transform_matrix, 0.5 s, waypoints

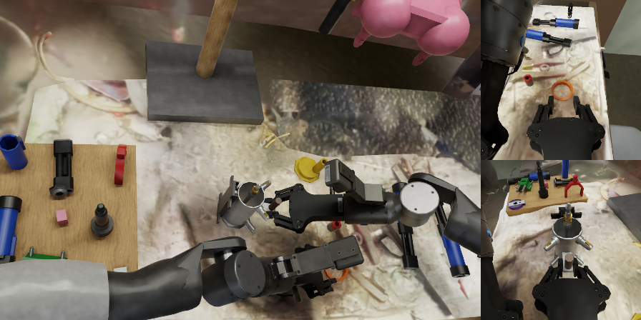R 378 -79 59, 18 84 -50, 98 -21 1, 18. L 261 -185 43, 10 -86 -50, -99 -11 0, 38. Camera 154 193 707, 43 -30 -85, -11 -95 28
right matrix: 0.100 0.978 0.182 0.378 0.494 -0.207 0.844 -0.079 0.863 0.006 -0.504 0.059; gripper: 0.018
left matrix: 0.053 -0.994 0.100 0.261 -0.496 -0.113 -0.861 -0.185 0.866 -0.004 -0.499 0.043; gripper: 0.038

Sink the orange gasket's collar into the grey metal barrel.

right matrix: 0.100 0.978 0.182 0.378 0.494 -0.207 0.844 -0.079 0.863 0.005 -0.504 0.059; gripper: 0.000
left matrix: 0.057 -0.992 0.110 0.263 -0.496 -0.123 -0.859 -0.184 0.866 -0.005 -0.499 0.043; gripper: 0.066
